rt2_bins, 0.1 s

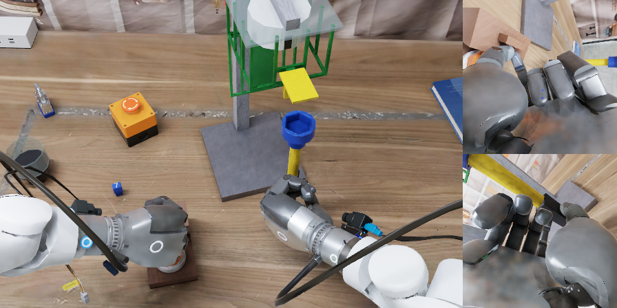R 525 -61 110, 98 -7 -20, -8 -100 -4, 19, tips -45 -146 237, -46 -176 237, -11 -127 172, 11 -127 167, 23 -134 139. L 435 148 111, 84 6 -54, 8 -100 1, 0, tips -61 160 214, -64 166 216, -32 148 128, -13 150 125, 2 166 111. Camera -5 -6 892, 60 6 -80, 7 -100 -2

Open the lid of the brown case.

0 128 128 128 128 128 128 255 128 128 128 128 128 128 128 128 128 128 128 128 128 128 128 132 129 128 128 133 128 255 128 128 128 128 128 128 128 128 128 128 128 128 128 128 128
